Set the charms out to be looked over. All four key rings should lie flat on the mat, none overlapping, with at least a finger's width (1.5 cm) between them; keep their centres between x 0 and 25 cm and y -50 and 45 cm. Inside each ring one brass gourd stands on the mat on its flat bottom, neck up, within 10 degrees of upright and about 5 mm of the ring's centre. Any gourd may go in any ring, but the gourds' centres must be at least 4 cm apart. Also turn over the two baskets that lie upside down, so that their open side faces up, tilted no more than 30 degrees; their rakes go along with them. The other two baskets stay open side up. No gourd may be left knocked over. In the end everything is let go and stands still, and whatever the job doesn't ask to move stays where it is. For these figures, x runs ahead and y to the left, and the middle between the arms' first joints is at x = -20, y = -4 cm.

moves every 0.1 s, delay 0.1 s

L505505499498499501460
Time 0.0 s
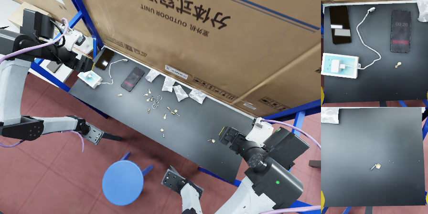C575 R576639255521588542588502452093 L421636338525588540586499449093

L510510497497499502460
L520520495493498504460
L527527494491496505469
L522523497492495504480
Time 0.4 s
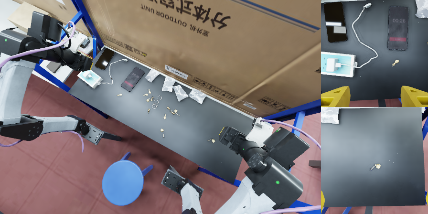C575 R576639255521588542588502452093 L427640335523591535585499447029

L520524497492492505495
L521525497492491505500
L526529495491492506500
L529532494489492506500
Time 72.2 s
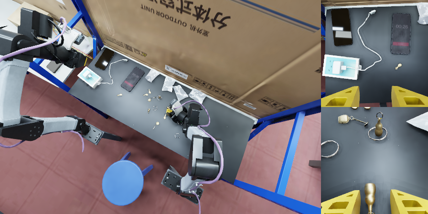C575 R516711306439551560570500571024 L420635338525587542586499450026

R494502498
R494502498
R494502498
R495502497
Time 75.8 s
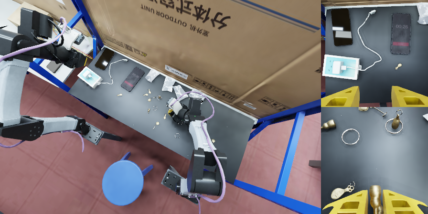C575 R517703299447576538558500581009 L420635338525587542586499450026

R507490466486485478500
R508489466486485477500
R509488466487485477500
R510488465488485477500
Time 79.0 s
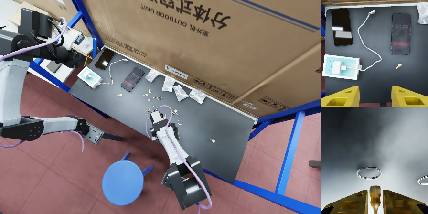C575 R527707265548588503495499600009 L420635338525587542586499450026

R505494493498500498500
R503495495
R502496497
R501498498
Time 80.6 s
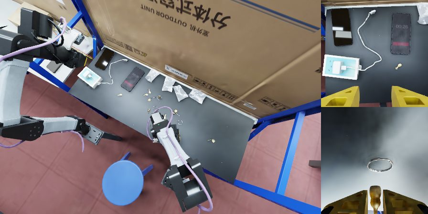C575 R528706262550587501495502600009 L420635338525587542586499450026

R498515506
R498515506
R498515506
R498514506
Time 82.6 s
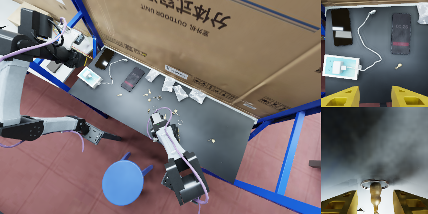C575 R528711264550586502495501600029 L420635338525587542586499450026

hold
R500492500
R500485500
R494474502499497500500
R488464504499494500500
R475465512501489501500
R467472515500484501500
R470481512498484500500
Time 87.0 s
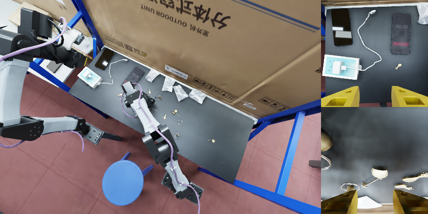C575 R487708319532587538421502561029 L420635338525587542586499450026

R497497503
R498497502
R498497501
R499498501
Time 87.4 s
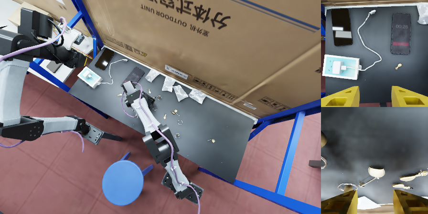C575 R487707319530587538421501561029 L420635338525587542586499450026

hold
hold
hold
hold
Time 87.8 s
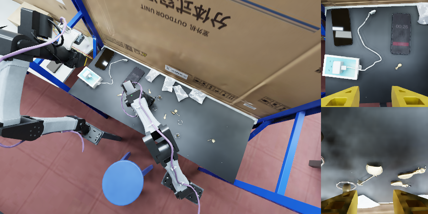C575 R486707320530587539421500561029 L420635338525587542586499450026

hold
R501503500
R501506501501501499500
R501509501
R501511500
R501512499
R502513498
R503514497
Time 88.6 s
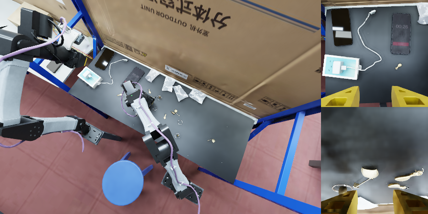C575 R486708321529587540421499561029 L420635338525587542586499450026

R504515496
R504514495
R504513495
R504512495
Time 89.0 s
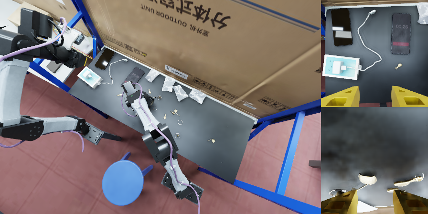C575 R486710321529587540421499561029 L420635338525587542586499450026

R504512495
R504511495
R504510495
R504510495
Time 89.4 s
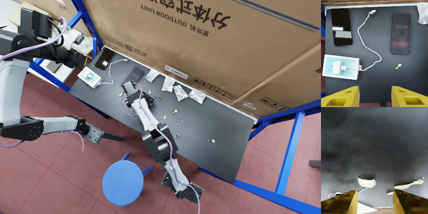C575 R485710321529587540421498561029 L420635338525587542586499450026

R504509495
R504509495
R504508495
R503505497
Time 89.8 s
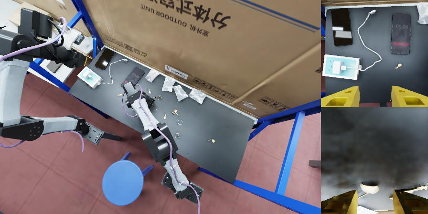C575 R486712320530587539421500561029 L420635338525587542586499450026

R503501499
R502501499
R502501499
R501501498
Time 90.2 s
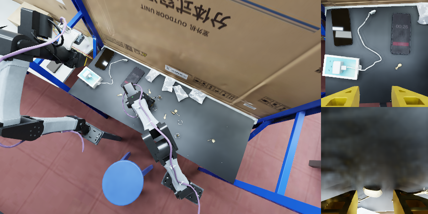C575 R486712320531586540421500561029 L420635338525587542586499450026

R501501498
R501501498499501500495
R501501498499500500495
R500501498499500500494
R499500499499500501494
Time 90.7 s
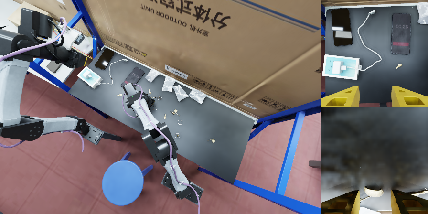C575 R487712320532586540421500562024 L420635338525587542586499450026

R499500499499500501494
R499500499499500501494
R498500499499499501494
R498500499499499501494
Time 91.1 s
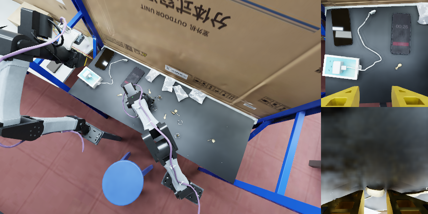C575 R487712320532586540422500562016 L420635338525587542586499450026

R498500499499499501494
R498500499499499501495
R498500499499499501495
R498493499499500501507
R499485499
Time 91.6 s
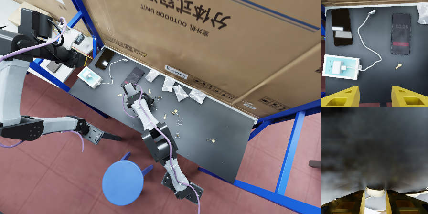C575 R487712320532586540422500562015 L420635338525587542586499450026

R497475495497503502500
R494466492496507504500
R490464489494513507500
R490470484492518508500
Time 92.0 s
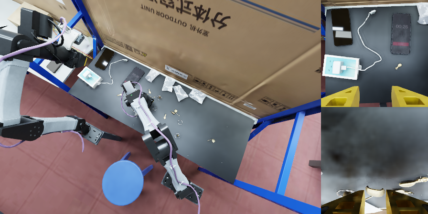C575 R485705320529589536425498566015 L420635338525587542586499450026

R489482476488521509500
R490492469485522509500
R489495467485522510500
R489493468486522511500
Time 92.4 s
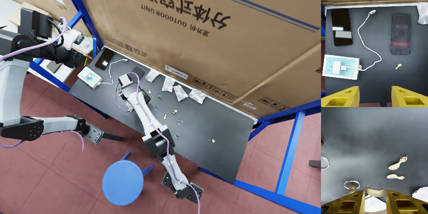C575 R482701317525594525438496578015 L420635338525587542586499450026

R488492470488523512500
R487491473489523513500
R487493475490523514500
R487494478491524515500
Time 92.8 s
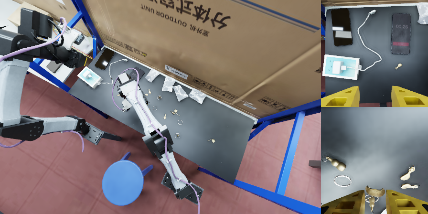C575 R477700310516598509458498591015 L420635338525587542586499450026

R487494481492524515500
R487492482493524516500
R488488485495524517500
R487481491499525519500
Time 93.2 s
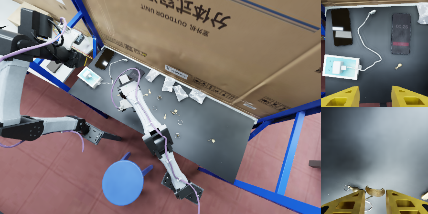C575 R474706302506600494479508597015 L420635338525587542586499450026

R484470501505525521500
R482465507509526522500
R481466510511525523500
R480470511511525522500
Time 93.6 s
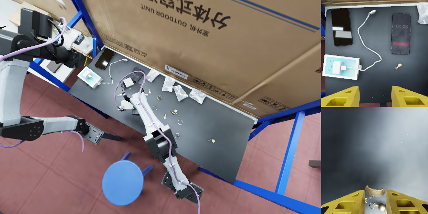C575 R472705298491599492502508600015 L420635338525587542586499450026

R480472513512525522500
R480472516513525523500
R481471517514525523500
R481468521515525523500
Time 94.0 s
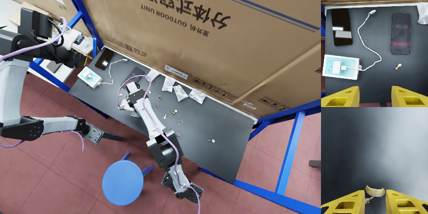C575 R470706295479598497522508597015 L420635338525587542586499450026

R481467524517525523500
R481466525518525523500
R481466526519525522500
R481464528520525522500
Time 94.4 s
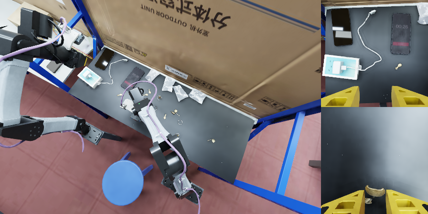C575 R469707294467594511546506589015 L420635338525587542586499450026

R480462529522524522500
R482462529522524521500
R482461529524524520500
R481459531525524519500
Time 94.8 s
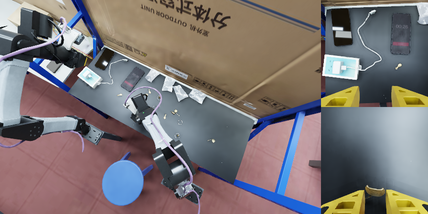C575 R467708295459587527564506576015 L420635338525587542586499450026

R483457533527525518500
R484455535528526517500
R487453535529526517500
R488451536530527517500
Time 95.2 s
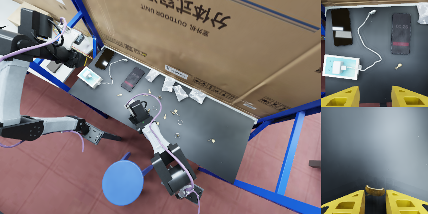C575 R465709297461580546579503562015 L420635338525587542586499450026

R490450536530527516500
R491448537531528516500
R494450536531528515500
R497455534530528514500
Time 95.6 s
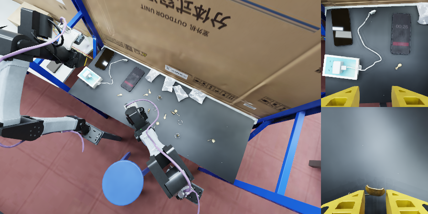C575 R464707301467569564589499546015 L420635338525587542586499450026

R499462533529528513500
R502469530528528511500
R504471528527528510500
R505468528528529509500
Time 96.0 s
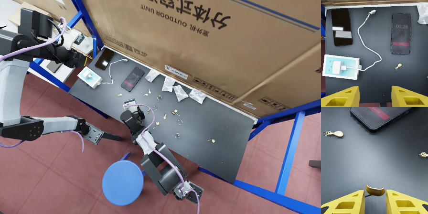C575 R463705307480555581597496526015 L420635338525587542586499450026

R505465529529529509500
R503461530530529509500
R503459530530528509500
R504459527529527509500
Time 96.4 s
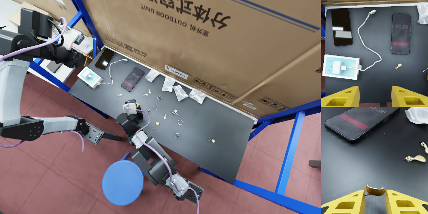C575 R465707312500540591600492504015 L420635338525587542586499450026

R506464523527525508500
R507469519524523507500
R512477512520517506500
R514482505516512506500
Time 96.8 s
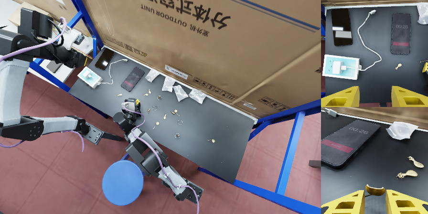C575 R466706318517525595598494484015 L420635338525587542586499450026

R515484502513508505500
R513483501511506505500
R513487500509505504500
R514488501508505504500
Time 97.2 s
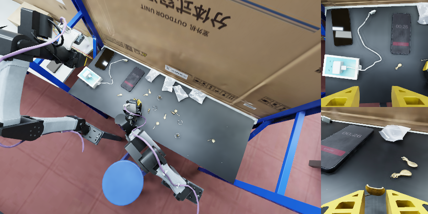C575 R468707317520519596598496481015 L420635338525587542586499450026

R515489502507506504500
R515490503507505503500
R513489503507505503500
R512490502507505503500
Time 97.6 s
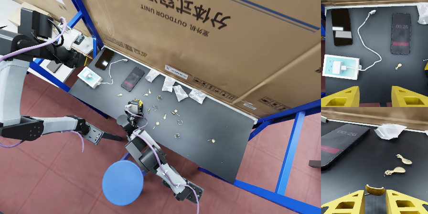C575 R471708317521519596598496480015 L420635338525587542586499450026

R511491502507504503500
R512492502506504503500
R511493502505504502500
R510493503505504502500
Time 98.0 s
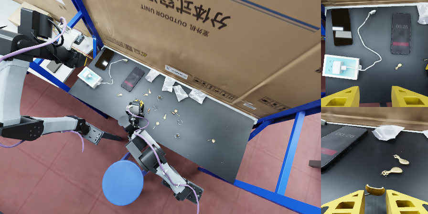C575 R472708317521517596598499479015 L420635338525587542586499450026

R509493503504504501500
R509493503504504501500
R509493503504504501500
R509493503504504501500
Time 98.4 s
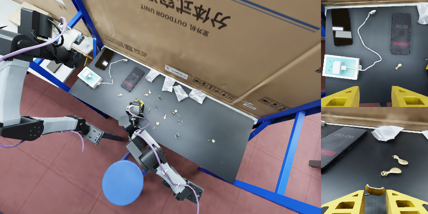C575 R472708317521516596598499479015 L420635338525587542586499450026

R508494502504504501500
R506494501503503501500
R503495500502502501500
R501495500
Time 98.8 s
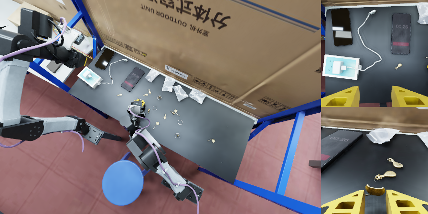C575 R474707317523515596597500477015 L420635338525587542586499450026

R499496500
R499496500
R498496500
R498497500
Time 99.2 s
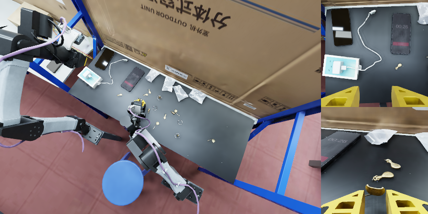C575 R474707317524514596597500476015 L420635338525587542586499450026

R498497500
R498497500
R498497500
R498497500
R498497500
R499497501
R499497501
R499497500
R498497500
R499498500
R499498501
R500498501500500500518
R499498500500500500518
R499498500500500500511
R499498501
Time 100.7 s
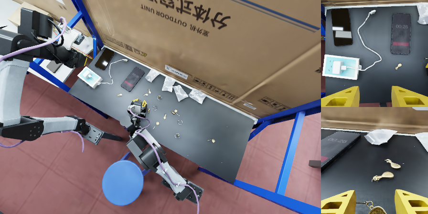C575 R475707317524514596597500476033 L420635338525587542586499450026

R500498501
R499498501
R499491501
R499483501
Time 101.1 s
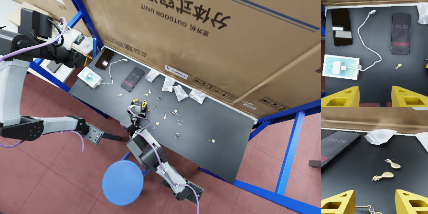C575 R475707317524514596597500476033 L420635338525587542586499450026

R502477494498500501500
R506476486494501501500
R512488473488501502500
R514501463483502502500
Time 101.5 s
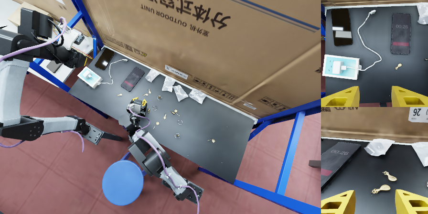C575 R476698316524515596597502475033 L420635338525587542586499450026

R514514458480501502500
R514521458480501502500
R511523469484501500500
R510524472485501500500
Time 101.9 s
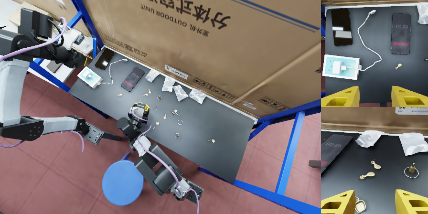C575 R480695305525530592596503472033 L420635338525587542586499450026

R508523474485500500500
R507520475487499500500
R505519479489499501500
R504521482491499500500
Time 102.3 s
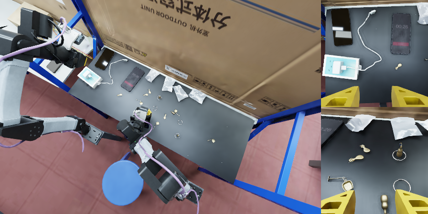C575 R483697299526538589596502471033 L420635338525587542586499450026

R503523484492499500500
R502521486492499500500
R501516489494499500500
R500516491495499499500
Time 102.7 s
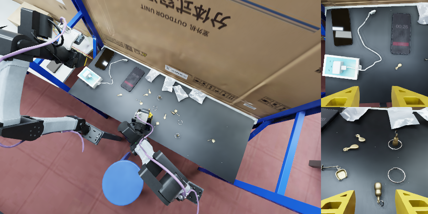C575 R483701297526542587596502471033 L420635338525587542586499450026

R500517492496499499500
R500520492496499499500
R500520493496499498500
R499518494496499498500
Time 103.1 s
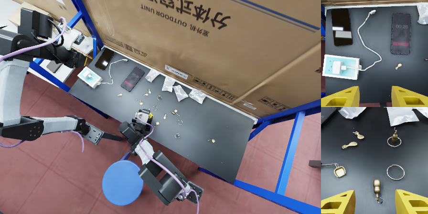C575 R484701296526543587595502470033 L420635338525587542586499450026

R498518494496499498500
R498518494496499498500
R499518494496499498500
R499518494496499498500
R500516495496499498500
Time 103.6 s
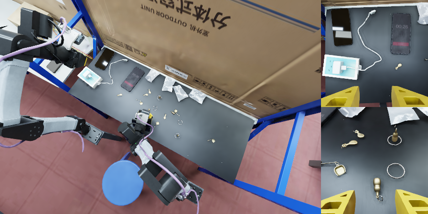C575 R483702296526543586596502470033 L420635338525587542586499450026

R500512496497499499500
R501506497
R501504498
R501502499
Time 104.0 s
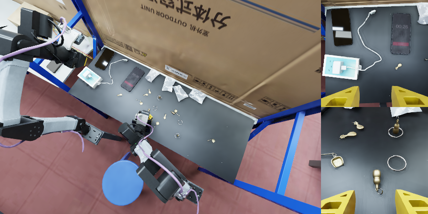C575 R483705295525545586596501471033 L420635338525587542586499450026

hold
hold
hold
R504502507500500499490
R507502514500501499490
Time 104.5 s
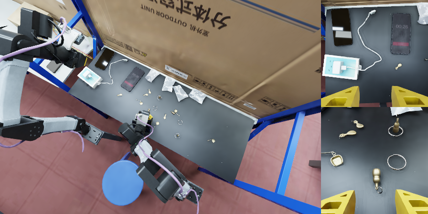C575 R483706295525545586596501471031 L420635338525587542586499450026

R509502519500501499494
R508498524
R504493526503500501500
R499489526505500503500
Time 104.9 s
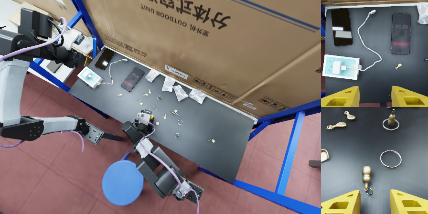C575 R487710296527548583596496471023 L420635338525587542586499450026

R496490522505499503500
R496492518505499503500
R496494515505500503500
R497495514505500503500
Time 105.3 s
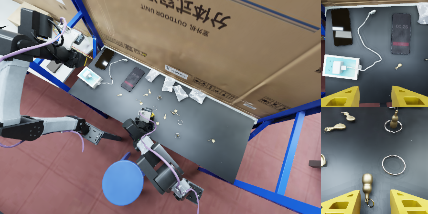C575 R487712299527548583596497471023 L420635338525587542586499450026

R497494514505500503500
R498496513504500502500
R499497512504500501500
R499498511503500501500
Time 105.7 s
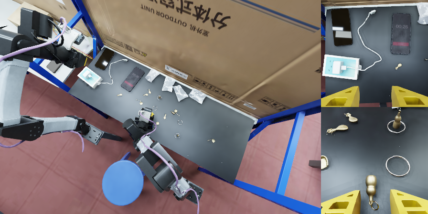C575 R486712300526547585596499471023 L420635338525587542586499450026

R500499510
R501499509
R501499509
R501499509
